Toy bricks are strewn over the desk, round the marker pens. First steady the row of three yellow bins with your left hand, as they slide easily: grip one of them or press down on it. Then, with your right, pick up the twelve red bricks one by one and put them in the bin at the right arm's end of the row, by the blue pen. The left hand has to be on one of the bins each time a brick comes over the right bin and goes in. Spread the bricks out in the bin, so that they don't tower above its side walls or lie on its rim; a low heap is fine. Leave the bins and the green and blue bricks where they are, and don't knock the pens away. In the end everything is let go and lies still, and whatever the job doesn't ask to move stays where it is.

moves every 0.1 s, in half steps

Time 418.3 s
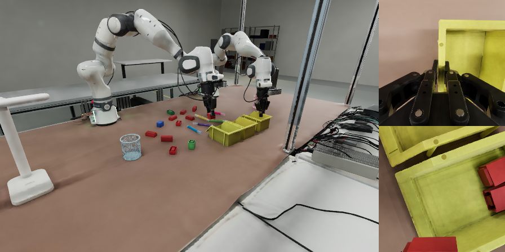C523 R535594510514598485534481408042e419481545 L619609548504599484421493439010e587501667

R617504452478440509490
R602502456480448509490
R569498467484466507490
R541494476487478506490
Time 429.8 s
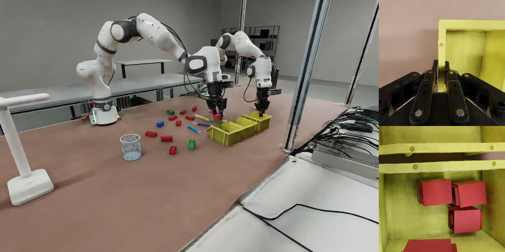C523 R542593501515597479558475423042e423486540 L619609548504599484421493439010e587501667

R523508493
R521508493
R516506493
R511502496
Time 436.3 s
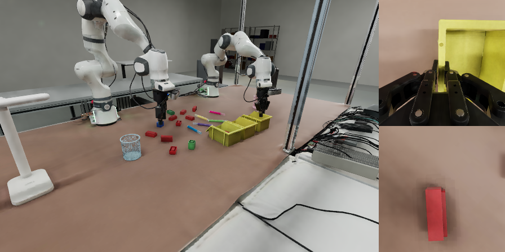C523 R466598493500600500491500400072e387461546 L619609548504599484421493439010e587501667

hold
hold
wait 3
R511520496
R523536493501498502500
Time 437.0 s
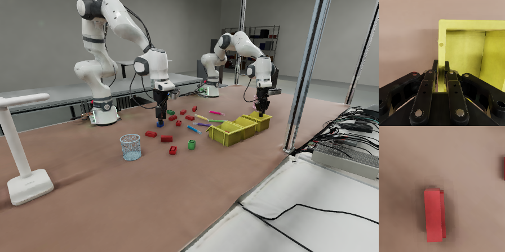C523 R467598493500600500491500400072e388461545 L619609548504599484421493439010e587501667

R534562489501496502500
R545586483
R539600485
R531604486
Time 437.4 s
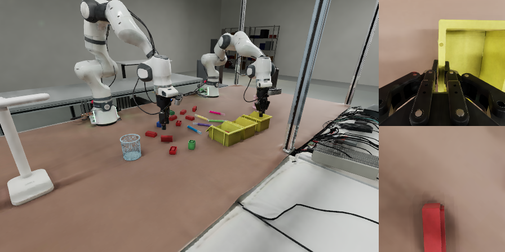C523 R471607492500600501492501400072e394465541 L619609548504599484421493439010e587501667

R520592489
R511578490
R501558496
R494544500
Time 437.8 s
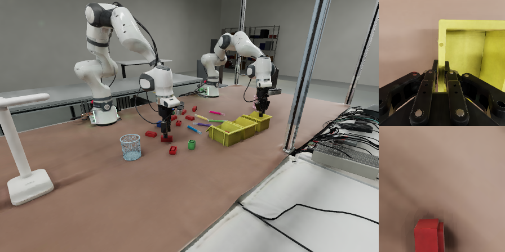C523 R472617492500600502491502400072e400469536 L619609548504599484421493439010e587501667

R492528501496496501500
R493518498496496501500
R493514498494496502500
R493512498494496502500
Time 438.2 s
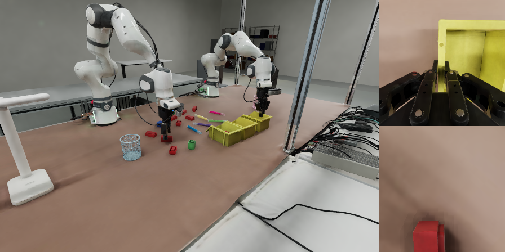C523 R472619492500600502491502400072e401470535 L619609548504599484421493439010e587501667

R493512498496496501460
R493512498496496501460
R493510498496496501460
R495508497496498501460
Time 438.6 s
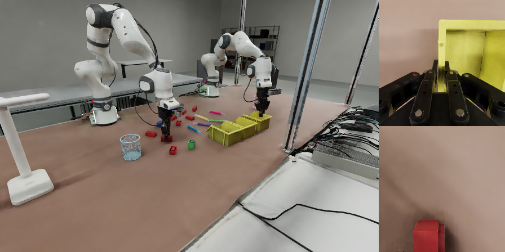C523 R471620492500600501493501400034e401470535 L619609548504599484421493439010e587501667

R497506497498498501461
R499502498498500501470
R499500498498500501477
R500500500500500500477
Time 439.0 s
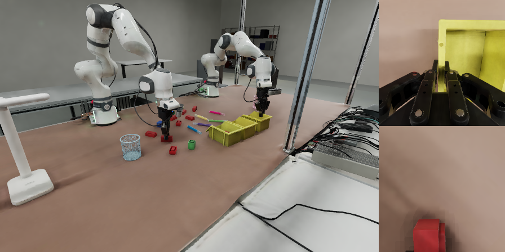C523 R471620492500600500493500400023e401470535 L619609548504599484421493439010e587501667

R498482501500500500477
R498462501
R507430502500496500490
R516398503500494500490
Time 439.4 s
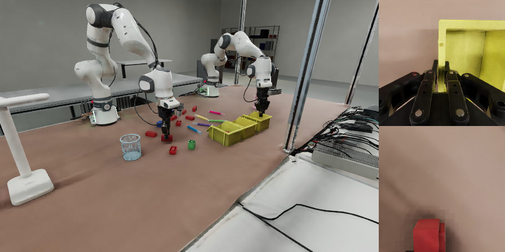C523 R472618491501600499494499400023e401470536 L619609548504599484421493439010e587501667

R551378515501480502490
R586372525503468501490
R625388535503458501490
R646410537503452503490
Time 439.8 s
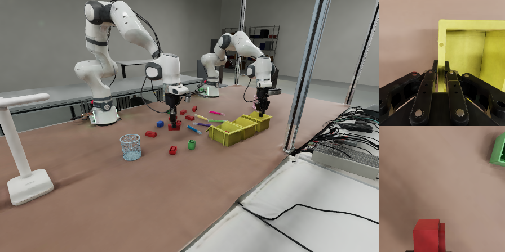C523 R484601494501600498506498400023e398467540 L619609548504599484421493439010e587501667

R660436534503450503490
R670456531504448505490
R675476527506448504490
R680488523506448504490
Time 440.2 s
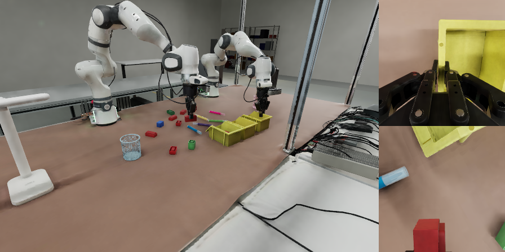C523 R507593500501600498529497404023e406472539 L619609548504599484421493439010e587501667

R673498522506450504490
R669502521506454504490
R651504518505458503490
R638504518505462503490
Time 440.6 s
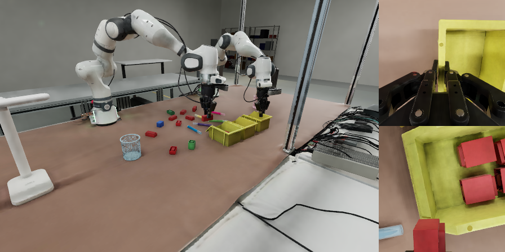C523 R529594504500600497547497412023e420485536 L619609548504599484421493439010e587501667

R618500514505466503490
R603498513507470502490
R570494507507478502490
R543490503507484502490
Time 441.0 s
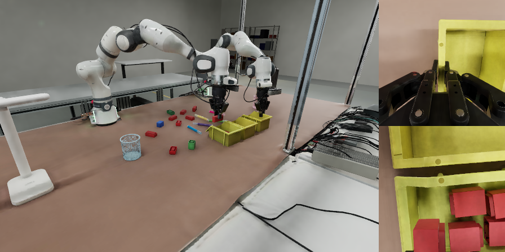C523 R542596506500600497557498418023e429497536 L619609548504599484421493439010e587501667

R521488500507488502490
R508482499507490502490
R505480503505492503490
R503480503505492503490
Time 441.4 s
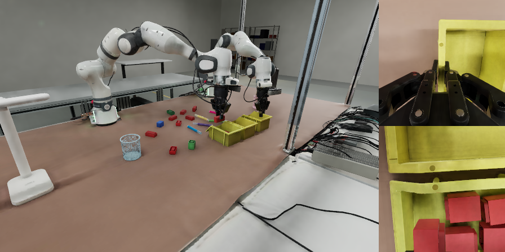C523 R544596506499600498558499419023e431499535 L619609548504599484421493439010e587501667

R503484503504494501490
R503494503504496499490
hold
R498506501
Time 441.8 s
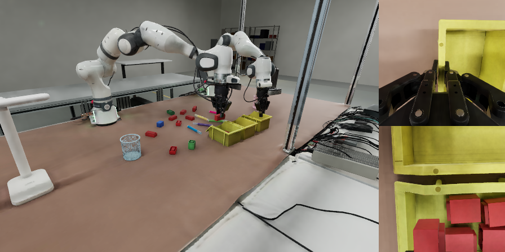C523 R544594506499600499560500420023e431500535 L619609548504599484421493439010e587501667

R498504501
hold
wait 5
R504522499
R508544498
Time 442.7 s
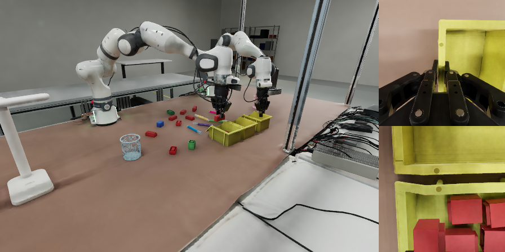C523 R544595506499600500560500420023e431501534 L619609548504599484421493439010e587501667

R510572497
R509596495
R509598495
R506592494
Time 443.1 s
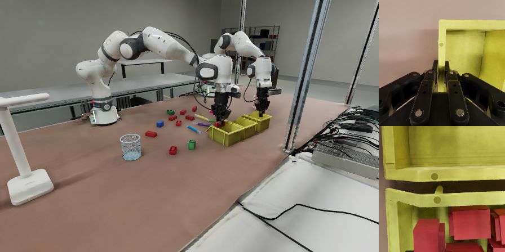C523 R545607507500600501560501420023e433505533 L619609548504599484421493439010e587501667

R506570492
R505552490
R505532490
R507520489
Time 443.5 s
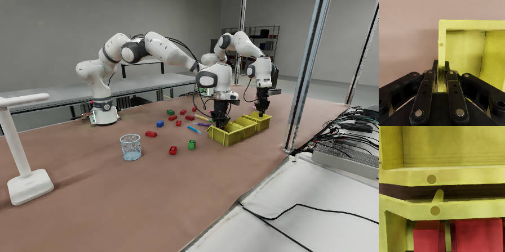C523 R545615507500600502560502420023e434509533 L619609548504599484421493439010e587501667

R501510491496498499514
R496506493496498499510
R492498494496498499510
R486494496
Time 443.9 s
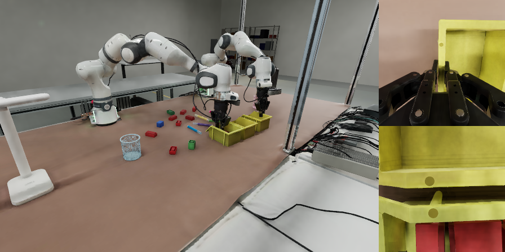C523 R545615507500600502560501420034e434509533 L619609548504599484421493439010e587501667

R484470495
R482446495
R480404498496500501500
R475374502497502503500
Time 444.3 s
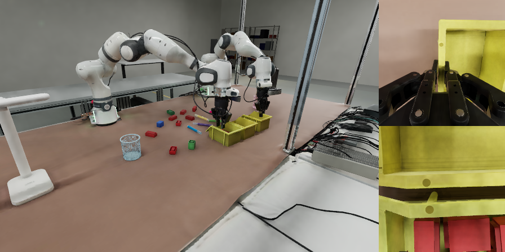C523 R546608506502600501560499420033e433505534 L619609548504599484421493439010e587501667

R445376545497528505500
R420390589500556506500
R393438636502578506540
R374476663502588508540
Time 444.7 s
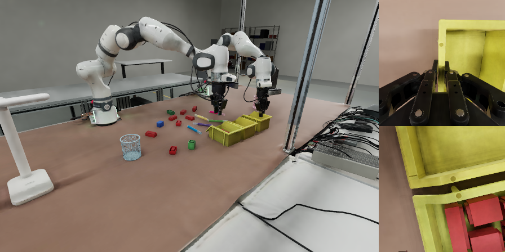C523 R541593517502600500539500408040e426492539 L619609548504599484421493439010e587501667

R367504672501592504540
R361518667499594504532
R362520658499594503519
R364516651500596500507
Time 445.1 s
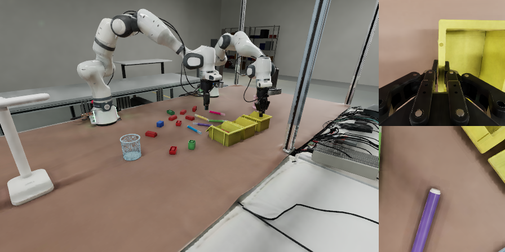C523 R526595544499600500496500400079e418478550 L619609548504599484421493439010e587501667

R372510645500594500500
R378506636500590500500
R392504619500582500500
R404502607499576498500
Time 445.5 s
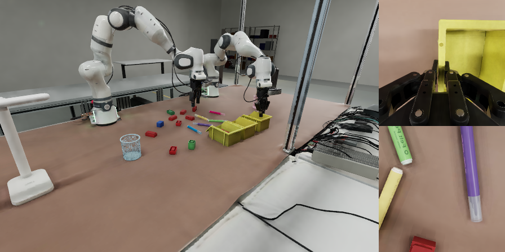C523 R511598567499600500456499410079e410470558 L619609548504599484421493439010e587501667

R418502585501564497500
R431500571501556497500
R450498541501540497500
R468494517501528497500
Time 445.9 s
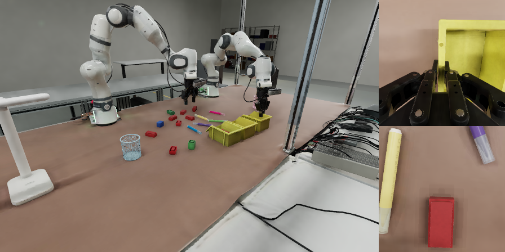C523 R503599578499600499438499422079e405467562 L619609548504599484421493439010e587501667

R481492500501518497500
R487492492501514497500
R489494493501512497500
R488494495502510499500
